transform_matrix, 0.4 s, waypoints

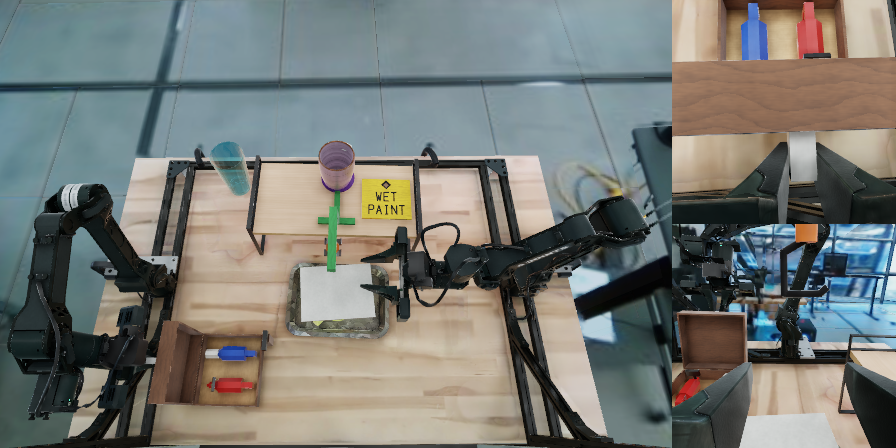R -43 -60 246, 3 100 0, 100 -3 4, 49. L -202 383 163, -1 -48 -88, -100 1 1, 12. Camera -300 -7 1038, 42 1 -91, 0 -100 -1
right matrix: -0.043 0.999 0.033 -0.043 -0.001 -0.033 0.999 -0.060 0.999 0.043 0.002 0.246; gripper: 0.049
left matrix: -0.004 -1.000 -0.012 -0.202 -0.879 0.010 -0.477 0.383 0.477 0.009 -0.879 0.163; gripper: 0.012

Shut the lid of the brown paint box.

right matrix: -0.037 0.999 0.032 -0.043 0.000 -0.032 1.000 -0.060 0.999 0.037 0.001 0.246; gripper: 0.050
left matrix: -0.006 -1.000 -0.006 -0.202 -0.880 0.008 -0.474 0.367 0.474 0.003 -0.880 0.168; gripper: 0.006
